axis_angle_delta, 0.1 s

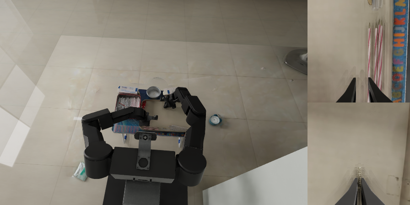R 544 -100 12, -10 50 -86, 98 19 0, 5. L 379 20 25, 0 -34 -94, -100 -1 0, 16. Camera -180 -43 1248, 52 2 -85, 7 -100 1

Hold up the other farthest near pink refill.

right gripper: 0.0
left position: -0.1 -0.1 -0.8; rotation: -0.16 0.09 0.98 0.4; gripper: 2.7
